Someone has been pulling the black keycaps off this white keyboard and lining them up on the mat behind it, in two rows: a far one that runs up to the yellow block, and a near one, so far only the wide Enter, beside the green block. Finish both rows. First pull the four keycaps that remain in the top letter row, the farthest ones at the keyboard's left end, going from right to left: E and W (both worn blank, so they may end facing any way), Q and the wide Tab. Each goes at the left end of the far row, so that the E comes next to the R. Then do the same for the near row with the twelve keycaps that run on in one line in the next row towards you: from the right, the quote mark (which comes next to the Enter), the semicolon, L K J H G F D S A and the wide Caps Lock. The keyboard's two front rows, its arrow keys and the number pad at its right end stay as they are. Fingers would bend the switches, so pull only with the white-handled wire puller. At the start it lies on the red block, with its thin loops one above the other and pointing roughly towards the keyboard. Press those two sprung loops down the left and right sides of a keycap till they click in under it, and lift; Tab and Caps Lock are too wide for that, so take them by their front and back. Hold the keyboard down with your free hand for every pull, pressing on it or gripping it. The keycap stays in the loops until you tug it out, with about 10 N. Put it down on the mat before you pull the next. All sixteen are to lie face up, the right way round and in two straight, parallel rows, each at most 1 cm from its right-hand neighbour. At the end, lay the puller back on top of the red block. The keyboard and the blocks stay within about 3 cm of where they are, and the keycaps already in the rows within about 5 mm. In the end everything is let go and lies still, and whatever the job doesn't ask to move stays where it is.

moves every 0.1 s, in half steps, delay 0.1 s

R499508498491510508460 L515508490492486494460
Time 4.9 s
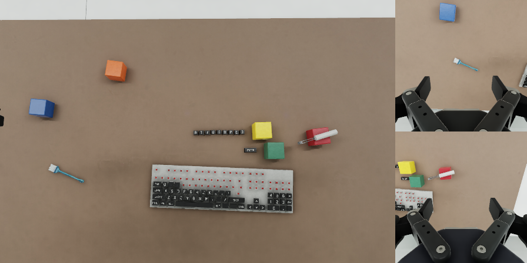C584 R611632271499600502600500503088e605583153 L389642266501600493600499504087e399584153

R496516498480520514460 L530514480487474487460
R493526498474528519460 L552524465482464481460
R492530506472530523465 L566530457481460480460
R494524512478526521481 L560528459483466483473
R493526511478526521489 L563532454483466485483
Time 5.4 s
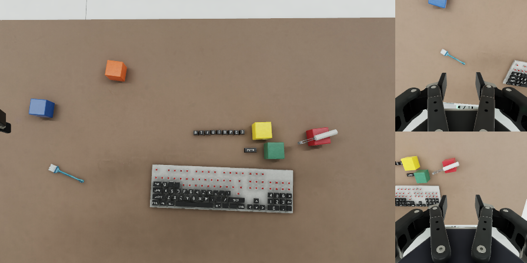C584 R610637269491599488599508489037e606585159 L397646262513598485597491522030e399584153

R491528508478526521500 L572534446483466485500
R490526503480524519500 L573530443486468486500
R490532503480526519500 L578530437485468484500
R488536502477526519500 L578528431485466484500
R488534502478526518500 L573526435487466487500
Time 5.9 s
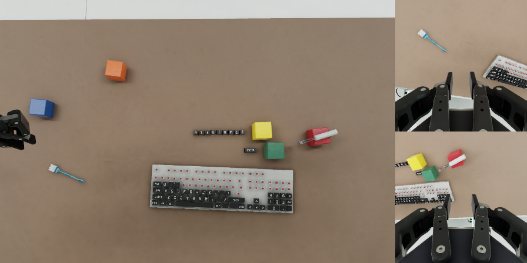C584 R609645269478595477595516473036e608588168 L409653255526594477590485541028e399584152

R488536502478526518500 L575528434487466487500
R487538503478526521500 L578532434487464487500
R488532502480524519500 L572530439490466488500
R488534502478526521500 L574534439490464488500
R488536502478528521500 L576534438489464486500
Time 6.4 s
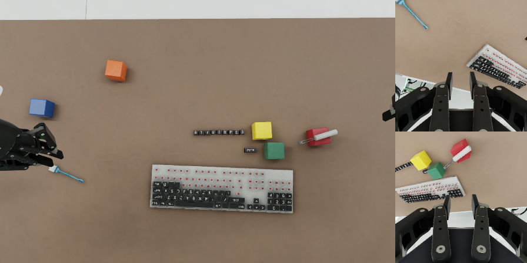C584 R607653268466589470589519458036e610591173 L420659247537589474580483557028e400583147

R488532502478526518500 L573532441490466488500
R487536500477526519500 L573534441488464489500
R486538499477526519500 L574536439487462487500
R486534499480524519500 L570532443488464489500
R487538497478526521500 L571536442488464489500
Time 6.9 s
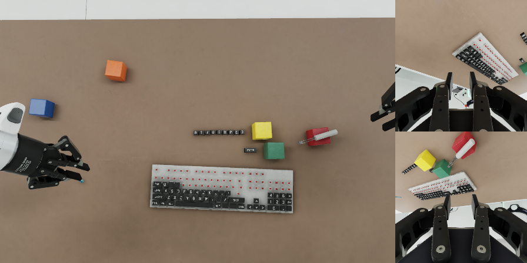C584 R605662268452580464578521441036e613595179 L435667239552581474564483575028e402582140

R485538494476528522500 L573536441487464487500
R485536494478526521500 L568534444488466489500
R485538494477526519500 L570538443488464489500
R485538494475526520500 L571538445487462487500
R485534494478526521500 L565536447488464489500
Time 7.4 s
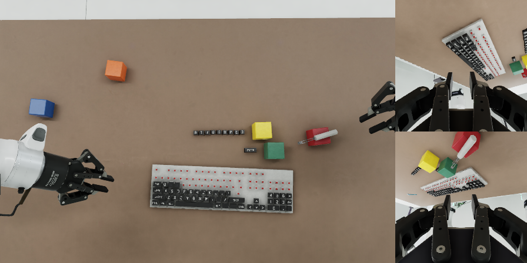C584 R603671268438569462566519427036e616599183 L448675231564573477547486587028e403581135

R485536494478526521500 L565538447488464489500
R485536494476528522500 L566540448486462489500
R486534496478526521500 L562538452487464490500
R485536497477526519500 L562542452487464490500
R486538499477528519500 L563546454486464489500
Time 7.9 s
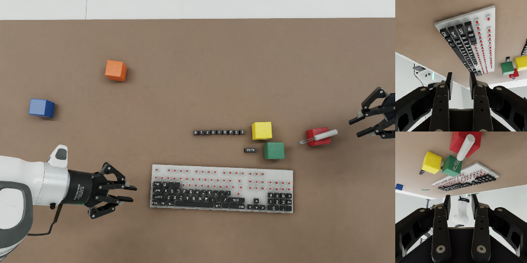C584 R601680267426556463553514416036e619602187 L460684224574565484528491596028e405581131

R484534500478526518500 L557542456487466490500
R486534501480528519500 L551544461488468492500
R487530503481526518500 L543540467489472493500
R490526503483526517500 L538536474491476495500
R491520505484522513500 L532530479493480495500
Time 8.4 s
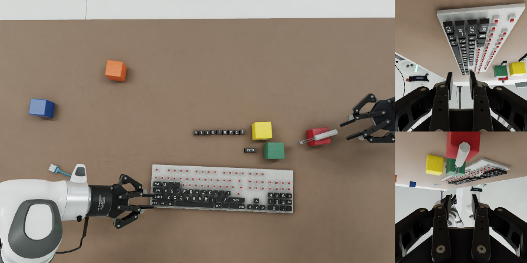C584 R599686266417545466541507409036e621605189 L470693219581559492512498599028e405581130

R492516506488520510500 L527528486496486498500
R492514506489518509500 L521526491498492501500
R492510506492516509500 L518524493
R494510505492516509500 L516522497
R495508507494514508500 L516520497
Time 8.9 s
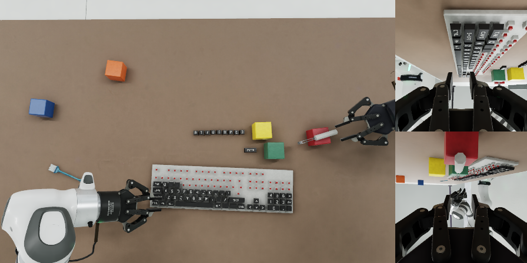C584 R597691266412537470532501405036e623607190 L474697217581558495505501600028e406581131

R495510507495512507500 L512516498
R495512507497510505500 L510512500
R495510507498508504500 L508508501
R496506508500508503500 L508504501
R498502510500508503500 L508504501
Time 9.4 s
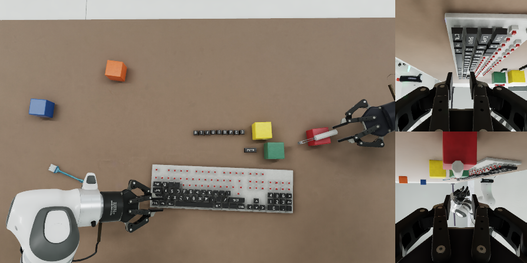C584 R597693265411535472530499405036e623607191 L474699217581558495505502600028e406581132

R498498510500506503500 L508504501
R496496508500506503500 L507504499
R496496508500506503500 L503504497
R496496508500506503500
R498498507500506503500
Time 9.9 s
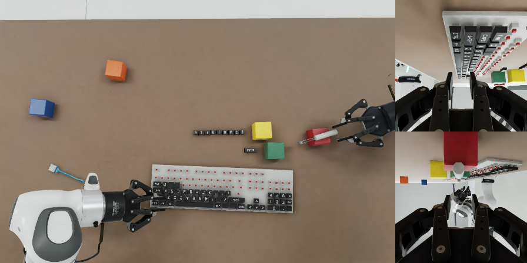C584 R597693266410535473529500404036e623607191 L476699217581558496505500600028e406581132

R500498503
hold
hold
hold
hold
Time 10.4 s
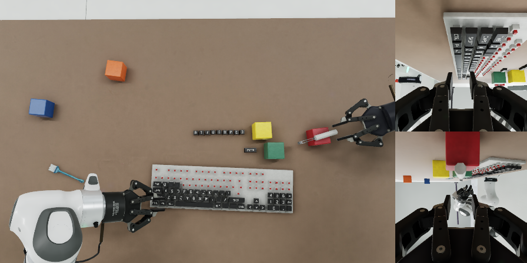C584 R597693266409534474527500404036e623607191 L475700217581558496505500600028e406581132

R497498500
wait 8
R492514499 L493514498
R486528499 L486530496
R486528499 L486530496
R489534499 L489536499
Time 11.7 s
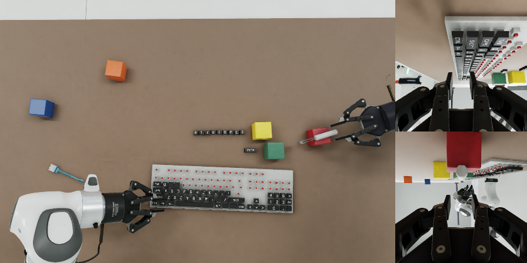C584 R596695266409534475527499404036e623607191 L475701216581558496505499600028e406581133

R493538501 L493536504
R494540502 L494536505
R495540504 L495534507
R495536504504496502500 L495528507
R495536504504494502500 L496526508
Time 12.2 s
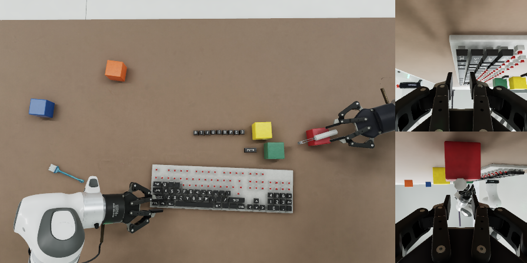C584 R594699266409534475526498403036e623608191 L473706215581558497505499600028e406582137

R498534504504494502500 L496524508
R498534504504494502500 L498524510
R499534506506496501500 L499520508
R499528506506496501500 L500516510
R499522506506496501500 L500510510
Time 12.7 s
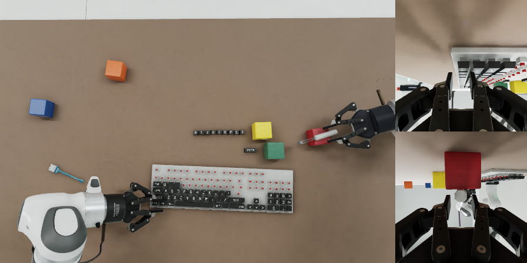C584 R594702266409534475526498403036e624609193 L473710214581558497505499600028e406582140

R498518504504494502500 L500510510
R498516504504494502500 L500510510
R498516504504494502500 L500510510
R501516504 L500510510
R502512506 L500508510
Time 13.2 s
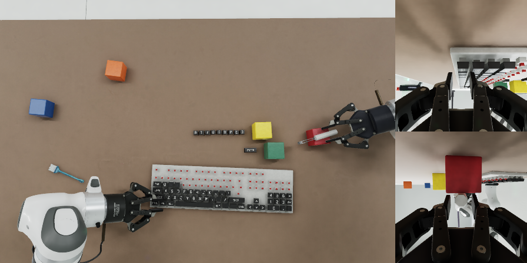C584 R593704266409534475527500404036e624610193 L473710215581558497505499600028e407582140

R504506505 L499510508
R505504503 L498510507
R506504501 L498510504
R504504499 L498510501
R503504497 L497510500
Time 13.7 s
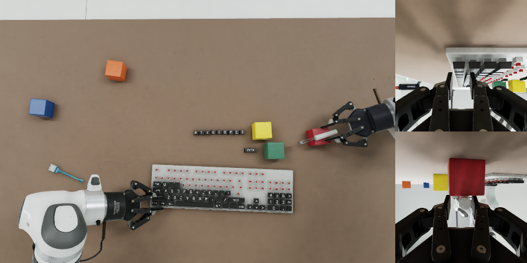C584 R593704267410534474528500404036e624611194 L473710216582557497504499600028e407582142

R503504497 L496510498
R503504497 L496510498
R503504497 L496510498
R503504497 L496510498
R502504499 L496510498
R502504499 L496510498
R502504499 L496510498
R503502497 L497508497
R505500496 L499506498
R507500496 L499506498
R509498495 L500504500
R507498496 L500504500
R505498496 L500504500
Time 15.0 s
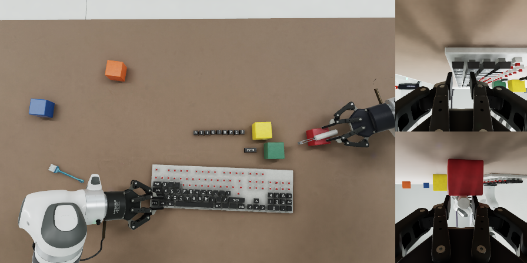C584 R595704266410534474528500404036e624612194 L473710216582557497504499600028e407582142

R503498497499500498464 L499504498
R503498497499500498464 L499504498
R503498497499500498465 L499504498
R500498500500500497481 L499504498
R497498500502500499486 L499504498
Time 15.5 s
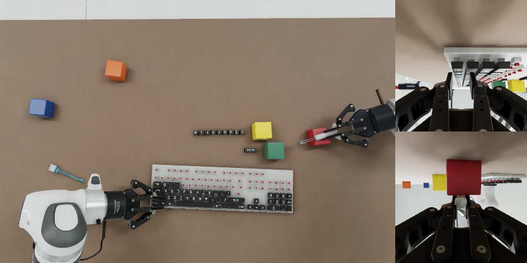C584 R595704266410534474528500404015e624612194 L473710216582557497504499600028e407582142

R497498500502500499486 L499504498
R497498500502500499486 L499504498
L499504498
L499504498
L497504497
L497504497
L497504497
L497504497
L497504497
L497504497
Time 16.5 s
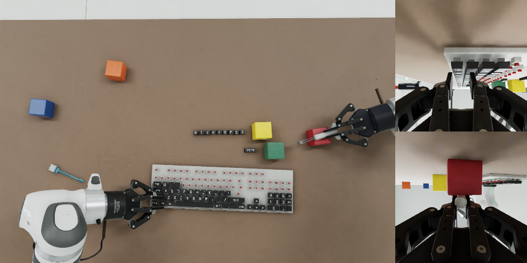C584 R595704266410535474528501404015e624611194 L473710216582557497504499600028e407582142

L497504497
L497504497
L497504497
L497504497
L497504497
L497504497
L497504497
L497504497
L497504497
R500490497 L497504497
R499482498 L497504497
R497466497500494497490 L497504497
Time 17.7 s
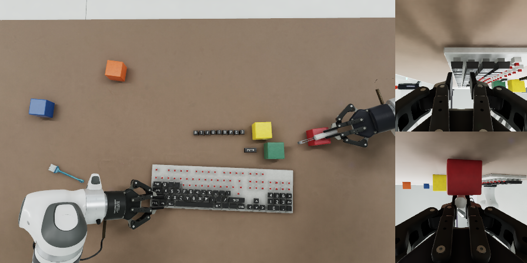C584 R595704266410535474528500404015e623610193 L473710216582557497504499600028e407582142

R495452497501488494490 L497504497
R488434494503474487490 L497504497
R479420494506462482490 L497504497
R467414494508454478490 L497504497
R457414494508452475490 L497504497
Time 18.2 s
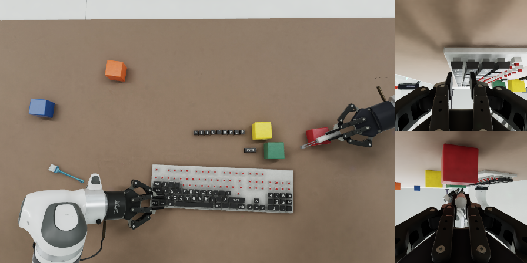C584 R594697264417543463542502409015e621608192 L473710216582557497504499600028e407582142

R451420491508452475490 L497504497
R449426488509452477490 L497504497
R446434485509454477490 L497504497
R446438482511454478490 L497504497
R444444479513452481490 L497504497
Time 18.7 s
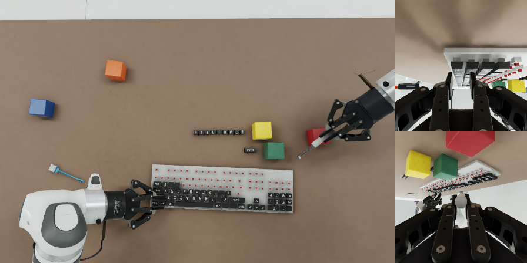C584 R583687261439558446567501426015e612604190 L473710216582557497504499600028e407582142

R443446477516452482490 L497504497
R443450477517452483490 L497504497
R441452476519452485490 L497504497
R440456477520452486490 L497504497
R440458480521452488490 L497504497
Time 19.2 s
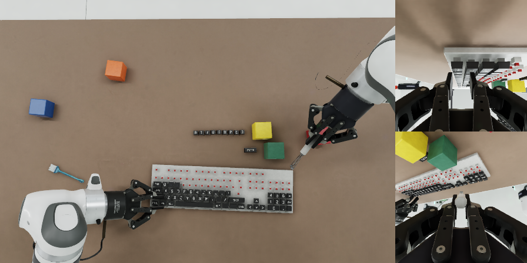C584 R573681257462570439585501448015e604600186 L473710216582557497504499600028e407582142

R438464481522454489490 L497504497
R438466481522454489490 L497504497
R437470479524454491490 L497504497
R437472477525454493490 L497504497
R437474474526454494490 L497504497
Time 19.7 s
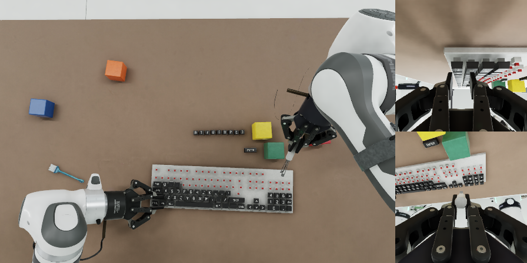C584 R558676254488582444598501480015e596596180 L473710216582557497504499600028e407582142

R439476470525454495490 L497504497
R441476468526454497490 L497504497
R441478468524456498490 L497504497
R439480470524456501490 L497504497
R440482471525456503490 L497504497
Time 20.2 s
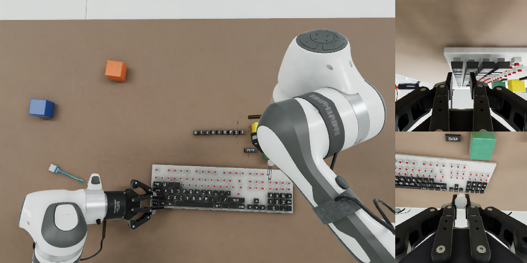C584 R546674250503590456600501508015e591592173 L473710216582557497504499600028e407582142

R440484471525456503490 L497504497
R442484470524456504490 L497504497
R442486470523456507490 L497504497
R442486470525456508490 L497504497
R443488471523456509490 L497504497
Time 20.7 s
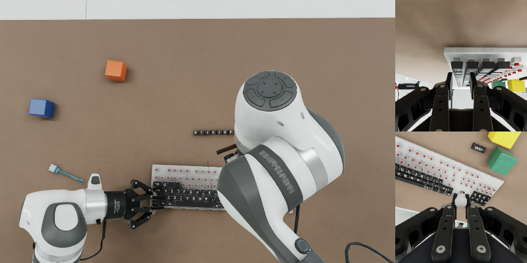C584 R530674245509596475591501540015e589588163 L473710216582557497504499600028e407582142

R443488471523456509490 L497504497
R442488473522456511490 L497504497
R442490473521456514490 L497504497
R440492474520456515490 L497504497
R441492476520456515490 L497504497
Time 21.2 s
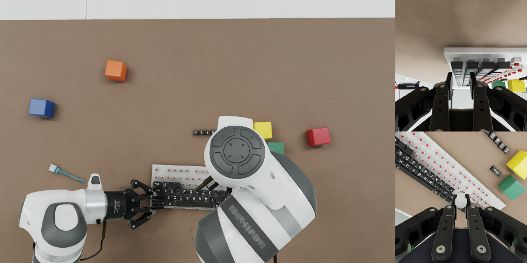C584 R517675240505600492574501567015e589585155 L473710216582557497504499600028e407582142

R441494476518458516490 L497504497
R440494474517458517490 L497504497
R439496472515458519490 L497504497
R436498472512458521490 L497504497
R433500469509458524490 L497504497
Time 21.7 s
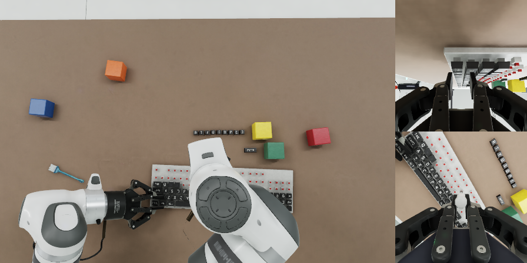C584 R504678237495600505550498587015e589583150 L473710216582557497504499600028e407582142

R433502469507460525490 L497504497
R435508471506460526490 L497504497
R438510471503460526490 L497504497
R455502477501474520490 L497504497
R460504483500476518490 L497504497
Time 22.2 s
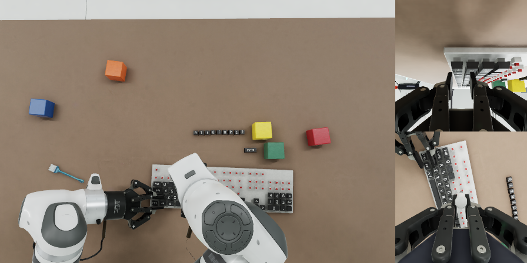C584 R493682232479597507523498597015e589583148 L473710216582557497504499600028e407582142

R462504485498476520490 L497504497
R460504486498476520490 L497504497
R468500490496484514490 L497504497
R471502493494490512490 L497504497
R469502494493492511490 L497504497
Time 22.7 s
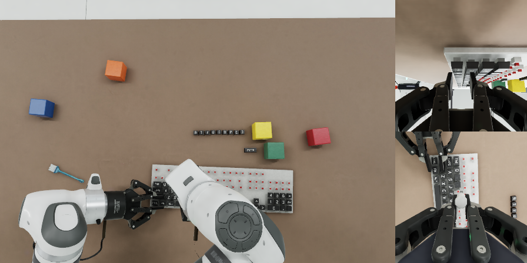C584 R490685230471596505509497600015e589583148 L473710216582557497504499600028e407582142

R468506495493494511490 L497504497
R468508495493494511490 L497504497
R469510497492496509490 L497504497
R470512498494500508490 L497504497
R472508500492502506490 L497504497
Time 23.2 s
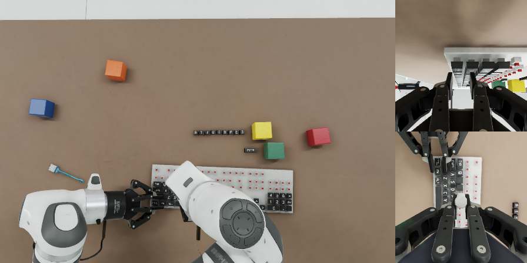C584 R489688229468595504503497600015e588583149 L473710216582557497504499600028e407582142

R474502500492502506490 L497504497
R474496500492502506490 L497504497
R476492502492502506490 L497504497
R476492502492504506490 L497504497
R476492502492504506490 L497504497
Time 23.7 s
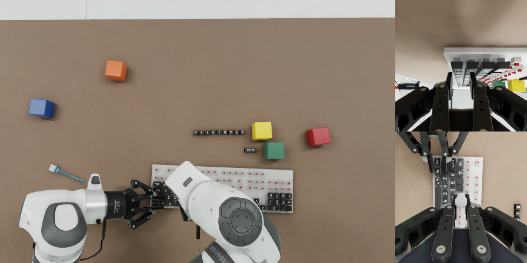C584 R488689229468595503503498600015e588584150 L473710216582557497504499600028e407582142

R478492502494502505490 L497504497
R483494504495502504490 L497504497
R488496504 L497504497
R495498504 L497504497
L497504497
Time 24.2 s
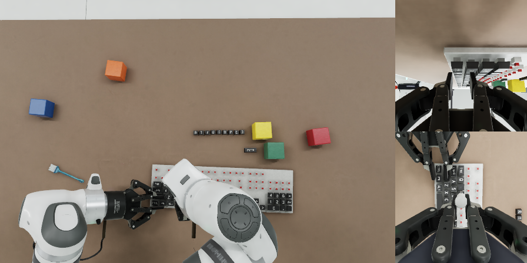C584 R485688229465594502505500600015e587584151 L473710216582557497504499600028e407582142

R503500497 L497504497
R505498496 L497504497
R503498495 L497504497
R503498497 L497504497
R503498497 L497504497
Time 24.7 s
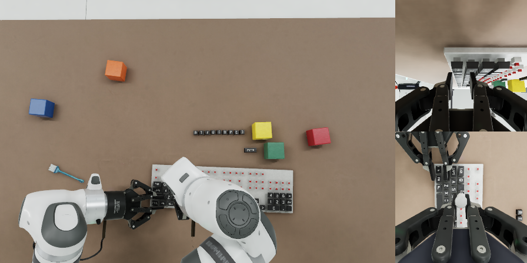C584 R485689230465594501505501600015e587584152 L473710216582557497504499600028e407582142

R504498499 L497504497
R504498499 L497504497
R504498499 L497504497
R504502499 L497504497
R503508500 L497504497
R503512500 L497504497
R503516500 L497504497
R503516500 L497504497
R501516502 L497504497
R500514503 L497504497
R500512503 L497504497
R500512503 L497504497
R500512503 L497504497
R498510504 L497504497
R498508504 L497504497
